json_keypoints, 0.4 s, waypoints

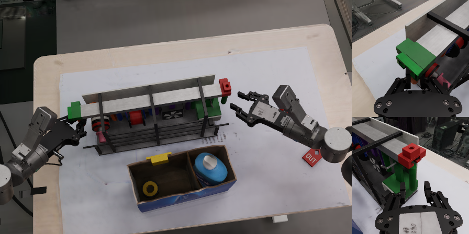R 532 -229 137, 64 72 -25, 75 -67 0, 32. L 540 190 125, 68 -60 -42, -66 -75 0, 14. Camera 175 -16 1030, 35 -5 -93, -13 -99 0
{"right": {"points": [455.2, -315.6, 167.7, 513.0, -211.7, 137.1, 551.7, -246.2, 137.1]}, "left": {"points": [458.2, 262.2, 175.0, 528.4, 177.2, 124.6, 551.0, 202.5, 124.7]}}

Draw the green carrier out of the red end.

{"right": {"points": [455.1, -315.5, 167.6, 512.7, -211.4, 137.0, 551.9, -246.4, 137.0]}, "left": {"points": [457.7, 259.1, 174.7, 522.5, 168.0, 124.7, 555.2, 204.4, 124.7]}}
